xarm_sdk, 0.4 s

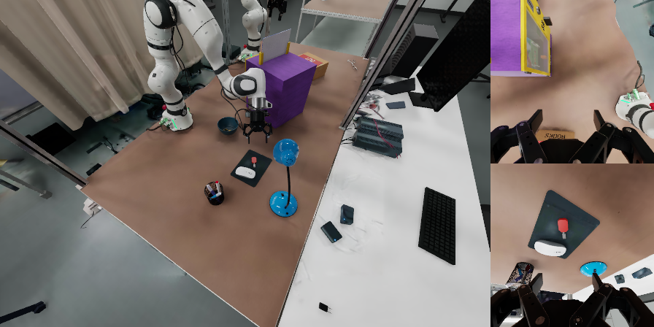R 595 -559 163, 34 -53 -78, 85 52 2, 88. L 279 276 453, -5 -14 -99, -93 37 0, 89. Camera 856 -1144 861, -29 51 -81, 87 49 -1
right.set_servo_cartesian([594.5, -559.4, 162.8, 178.6, 38.6, 120.4])
right.set_gripper_position(846)
left.set_servo_cartesian([279.0, 275.6, 452.9, -179.8, -8.6, -111.6])
left.set_gripper_position(850)

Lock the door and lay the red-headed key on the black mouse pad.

right.set_servo_cartesian([577.6, -558.9, 172.7, 179.8, 37.3, 120.7])
right.set_gripper_position(850)
left.set_servo_cartesian([279.0, 275.5, 452.8, -179.9, -8.6, -111.6])
left.set_gripper_position(848)
